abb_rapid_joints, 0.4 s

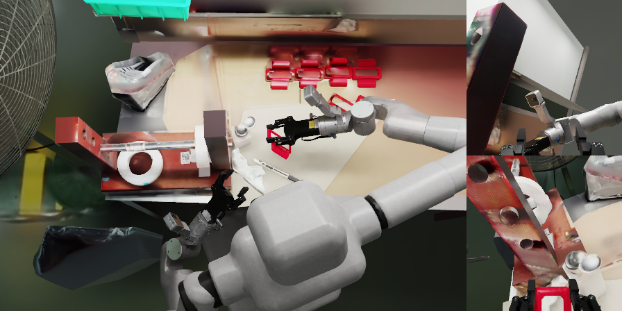R joints -69 92 35 -127 84 0 26, 311 -111 172, 33 89 -31, 81 -44 -40, 39. L joints 43 29 6 -129 -54 -13 -56, 211 50 262, 35 -78 52, -92 -20 33, 59. Camera 49 130 1379, 20 -9 -98, -41 -91 0
T_ROB_R: MoveAbsJ [-68.5,92.2,35.0,-127.4,83.7,-0.5,25.9], vmax, fine, tool0;
T_ROB_R: g_MoveTo 39.0;
T_ROB_L: MoveAbsJ [43.1,29.1,6.5,-129.4,-54.3,-12.5,-56.1], vmax, fine, tool0;
T_ROB_L: g_MoveTo 59.1;

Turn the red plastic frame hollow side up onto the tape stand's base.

T_ROB_R: MoveAbsJ [-69.6,91.1,34.2,-127.0,84.8,-6.9,31.0], vmax, fine, tool0;
T_ROB_R: g_MoveTo 32.9;
T_ROB_L: MoveAbsJ [41.7,28.5,8.0,-129.2,-53.8,-12.2,-55.7], vmax, fine, tool0;
T_ROB_L: g_MoveTo 58.4;
